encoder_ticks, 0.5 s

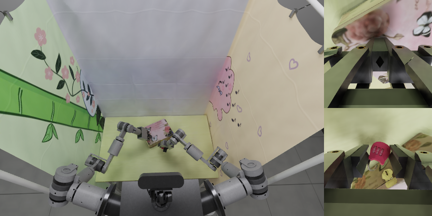R joints 134 -95 -118 -64 18 81 -119, 441 -40 61, 26 18 -95, 19 95 23, 32. L joints 47 93 94 62 -23 -80 65, 518 68 102, 22 -37 -90, 97 5 22, 0. Camera -151 10 1547, 56 -3 -83, -3 -100 1
3578,961,703,1319,2255,2975,694,32,2588,3105,3118,2751,1791,1140,2783,0

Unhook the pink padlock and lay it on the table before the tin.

3616,945,765,1420,2318,3001,697,26,2588,3105,3118,2751,1791,1140,2783,0
